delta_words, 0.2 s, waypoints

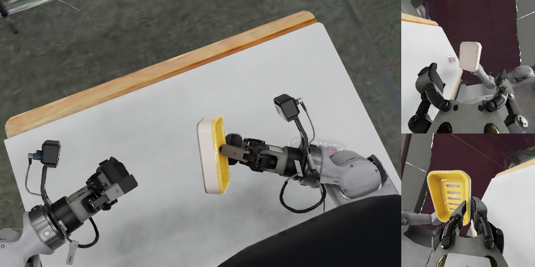R 43 888 211, -98 -11 18, -2 89 45, 9. L -116 825 157, 82 3 58, 25 -92 -30, 120. Camera 1097, 0 97 26, 100 0 0

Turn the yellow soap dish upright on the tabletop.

R right 6 down 13 away 11 tipaway 5 ccw 5 tipright 8 close 9 L left 22 up 5 near 1 ccw 4 tipleft 8 open 1
